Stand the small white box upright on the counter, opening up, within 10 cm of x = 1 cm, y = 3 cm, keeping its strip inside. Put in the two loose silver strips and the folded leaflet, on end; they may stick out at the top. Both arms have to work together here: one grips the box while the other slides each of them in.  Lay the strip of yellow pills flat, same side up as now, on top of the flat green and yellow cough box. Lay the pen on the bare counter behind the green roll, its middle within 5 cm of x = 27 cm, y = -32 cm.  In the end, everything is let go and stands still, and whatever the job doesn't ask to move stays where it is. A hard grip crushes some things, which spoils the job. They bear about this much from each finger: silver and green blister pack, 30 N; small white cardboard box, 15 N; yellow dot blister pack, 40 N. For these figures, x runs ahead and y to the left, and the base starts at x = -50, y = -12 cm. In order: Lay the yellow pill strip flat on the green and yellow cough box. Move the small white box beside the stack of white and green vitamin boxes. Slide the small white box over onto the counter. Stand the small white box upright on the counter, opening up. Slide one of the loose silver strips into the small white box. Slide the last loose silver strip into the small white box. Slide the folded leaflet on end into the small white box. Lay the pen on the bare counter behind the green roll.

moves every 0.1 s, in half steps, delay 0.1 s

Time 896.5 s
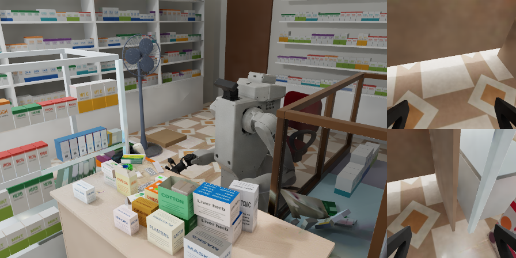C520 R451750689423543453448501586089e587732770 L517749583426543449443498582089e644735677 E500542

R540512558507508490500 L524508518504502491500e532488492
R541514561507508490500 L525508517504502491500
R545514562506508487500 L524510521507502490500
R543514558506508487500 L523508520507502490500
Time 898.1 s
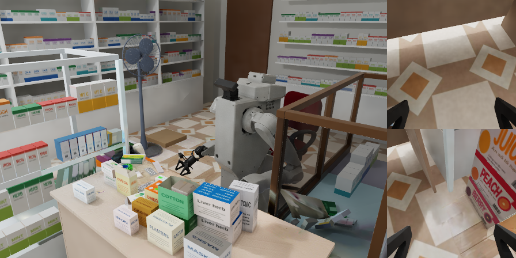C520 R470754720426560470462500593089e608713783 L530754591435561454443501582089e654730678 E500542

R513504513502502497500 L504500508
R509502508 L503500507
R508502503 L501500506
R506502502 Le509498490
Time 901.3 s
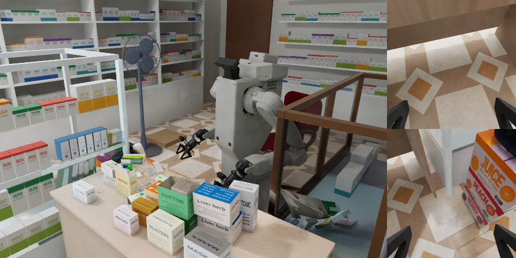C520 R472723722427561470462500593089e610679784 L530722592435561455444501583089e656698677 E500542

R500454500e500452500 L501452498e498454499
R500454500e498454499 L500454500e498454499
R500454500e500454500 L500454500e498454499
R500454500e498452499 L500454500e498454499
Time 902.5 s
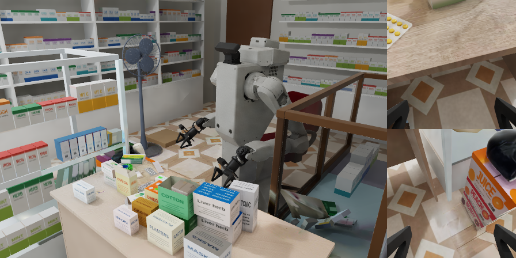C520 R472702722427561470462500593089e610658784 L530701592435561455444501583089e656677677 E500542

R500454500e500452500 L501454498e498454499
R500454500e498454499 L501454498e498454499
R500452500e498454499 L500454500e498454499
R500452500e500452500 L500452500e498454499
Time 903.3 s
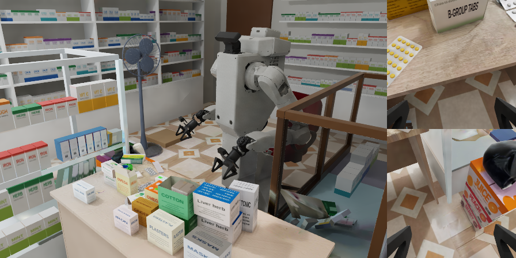C520 R472688722427561470462500593089e610644784 L530687592435561455444501583089e656662677 E500542

R500454500e498454499 L501454498e498454499
R500452500e498452499 L500454500e498454499
R500452500e500452500 L500452500e498452499
R500452500e498452499 L501452498e498452499
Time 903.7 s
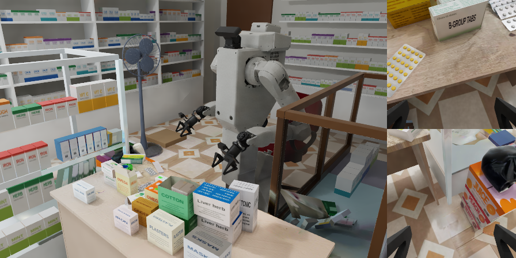C520 R472681722427561470462500593089e610637784 L530680592435561455444501583089e656655677 E500542

R500454500e498452499 L500452500e498452499
R500454500e498454499 L500454500e498454499
R500454500e500454500 L501454498e498454499
R500454500e500454500 L501454498e498454499
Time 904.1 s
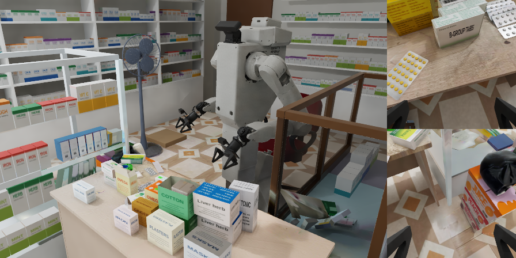C520 R472673722427561470462500593089e610629784 L530673592435561455444501583089e656648677 E500542

R500452500e500452500 L500452500e498452499
R500452500e498452499 L500452500e498452499
R500452500e498452499 L500452500e498452499
R500454500e498454499 L501452498e498454499
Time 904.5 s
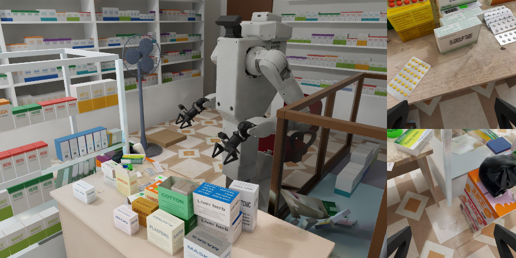C520 R472666722427561470462500593089e610622784 L530666592435561455444501583089e656641677 E500542

R500454500e500454500 L501454498e498454499
R500454500e498454499 L500454500e498454499
R500452500e498452499 L500454500e498452499
R500452500e498452499 L500452500e498452499
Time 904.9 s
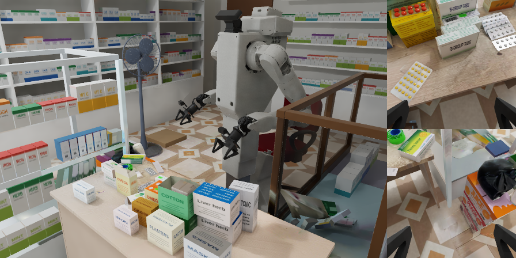C520 R472660722427561470462500593089e610616784 L530659592435561455444501583089e656635677 E500542

R500464500e498464499 L500464500e498464499
R500480500e500478500 L500480500e498480499
R500492500e498490499 L500492500e498490499
Re500494500 L501496498e498494499
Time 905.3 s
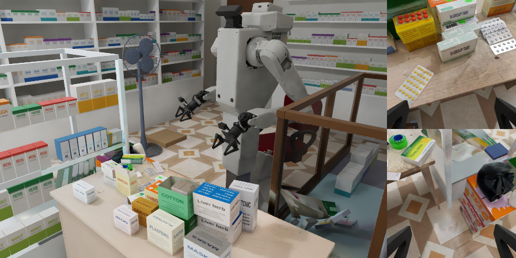C520 R472655722426561470462500593089e610610784 L530655592435561455444501583089e656629677 E500542

Re500494500 Le498494499
Re500494500 Le498494499
R500496500
R500496500
R500496500
R500496500
R500496500
R500496500 L500496500
R500496500 L500496500
R500496500 L500496500
R500496500
R500496500 L500496500
R500496500 L500496500
R500496500
R500496500 L500496500
R500482500e500484500 L500482500e498484499
R500468500e500468500 L500468500e498470499
R500456500e500458500 L500456500e498458499
R500454500e500454500 L500452500e498454499
R500452500e500452500 L500452500e498454499
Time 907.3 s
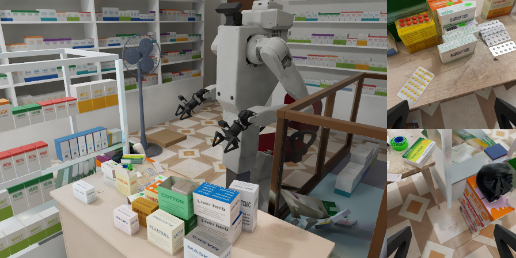C520 R472650722427561470463500593089e610606784 L530650592435561455444501583089e656625677 E500542

R500452500e500452500 L500452500e498454499
R500452500e500452500 L499452502e497454501
R500452500e500452500 L499452502e497454501
R500452500e500452500 L500452500e498452499
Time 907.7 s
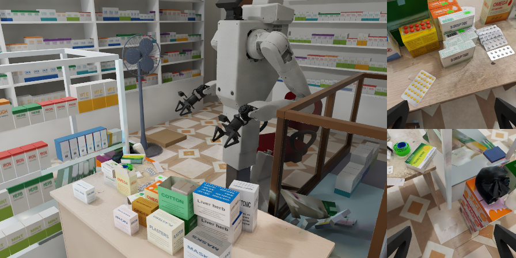C520 R472644722427561470463500593089e610600784 L530644592435561455444501583089e656619677 E500542

R500452500e500452500 L500452500e498452499
R500452500e500452500 L500452500e498454499
R500452500e500452500 L500452500e498454499
R500460500e500460500 L500460500e498462499
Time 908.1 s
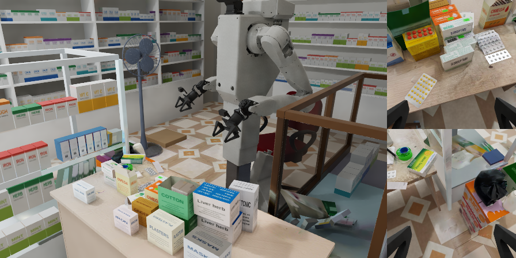C520 R472637722427561470463500593089e610593784 L530637592435561455444501583089e656612677 E500542

R500476500e500474500 L500474500e498476499
R500490500e498486499 L498488499e498486499
Re498488499 Le497490501
Re498490499 Le498490499
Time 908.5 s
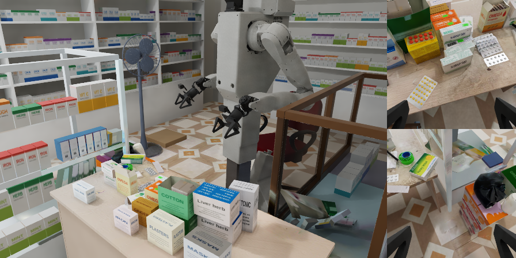C520 R472633722426561470462500593089e610590784 L530633592435561455444501583089e656609677 E500542

Re500490500 Le498490499
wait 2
R500496500
R500496500
R500496500
R500496500
R500496500
R500496500
R500496500
R500496500
R500496500
R500496500
R500494500
R500496500 B505500499
R500496500 B510500499
R500496500 B515500500
R500496500 B518500500
R500496500 B520500500
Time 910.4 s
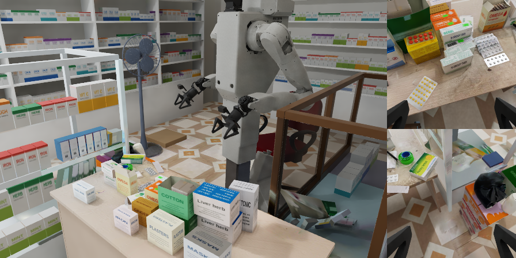C520 R470633721426561470463500593089e608590783 L529633591435561455444501583089e654609676 E500542

R500494500 B520500500
R500496500 B520500500
R500496500 B520500500
R500496500 B520500500
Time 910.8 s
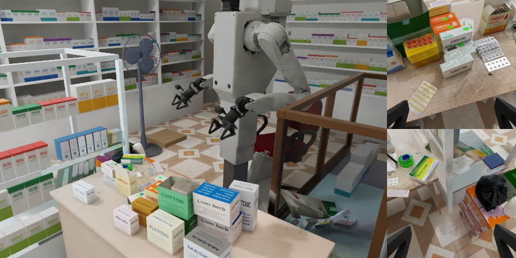C520 R466633718426561470463500593089e604590781 L525633588435561455444501583089e650609673 E500542

R500496500 B520500500
R500496500 B520500500
R500496500 B520500500
R500496500 B520501500
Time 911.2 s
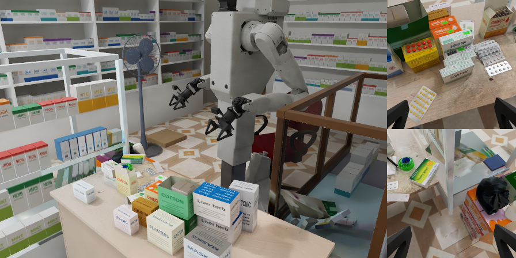C520 R461633715426561470463500593089e600590777 L520633585435561455444501583089e645609670 E500542

R500496500 B520501500
R500496500 B520501500
R500496500 B520501500
R500496500 B520501500
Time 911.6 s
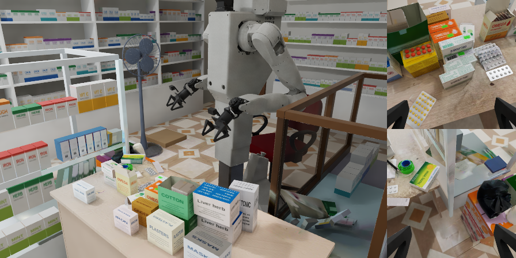C520 R457633712426561470463500593089e595590775 L516633582435561455444501583089e641609667 E500542

R500496500 B520501500
R500494500 B520501500
R500496500 B520501500
R500496500 B520501500
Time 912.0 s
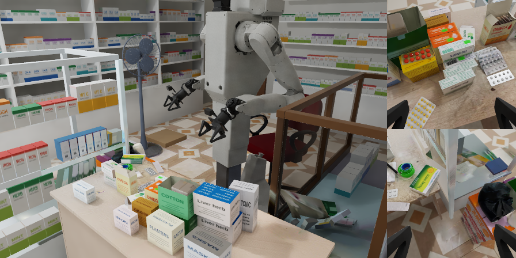C520 R453633709426561470463500593089e591590772 L512633579435561455444501583089e637609664 E500542

R500496500 B520501500
R500496500 B520501500
R500496500 B520501500
R500496500 B520501500
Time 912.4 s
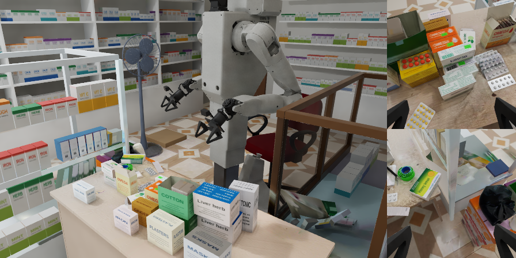C520 R449633707426561470463500593089e587590769 L507633577435561455444501583089e633609661 E500542

R500496500 B520501500
R500496500 B520501500
R500496500 B520501500
R500496500 B520501500
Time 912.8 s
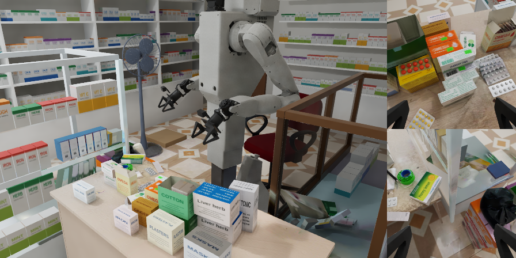C520 R445633704426561470463500593089e583590766 L504633574435561455444501583089e629609659 E500542

R500496500 B520501500
R500496500 B520501500
R500496500 B515501500
R500496500 B510501500
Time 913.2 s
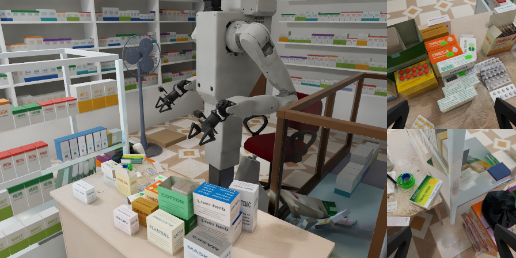C520 R441633701426561470463500593089e579590764 L499633571435561455444501583089e625609656 E500542

R500496500 B506501500
R500496500
R500496500
R500496500
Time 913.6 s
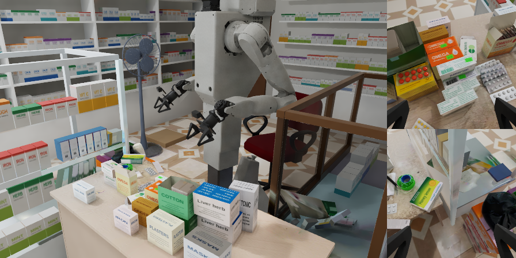C520 R440633701426561470463500593089e578590763 L498633570435561455444501583089e624609655 E500545

E501619
R500496500 E501619
E500579
E500519
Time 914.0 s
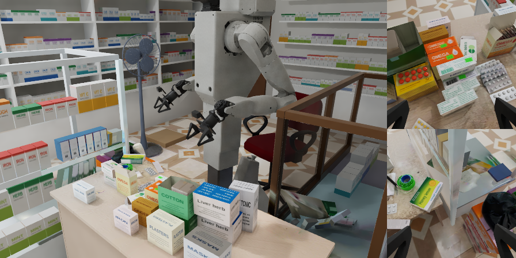C520 R440633701426561470463500593089e578590763 L498633570435561455444501583089e623609655 E500563

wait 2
R500496500 L502500497e498498499
L502506489498504499500e496500499
L502518479495506497500e489502498
R500496500 L507530464492508494500e485506497
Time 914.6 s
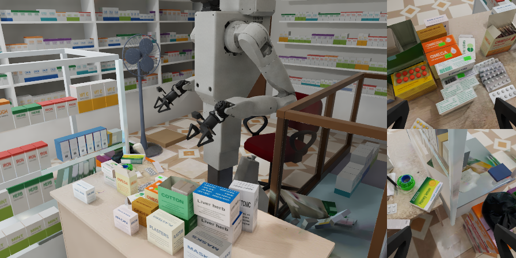C520 R440633701426561470463500593089e578590763 L499635569434562457446502584089e623610655 E500566

R501496498 L509540458493512493500e481508497
L515552457492516490500e477510499
L523562455492518487500e474510499
L532572459497520483500e472510498
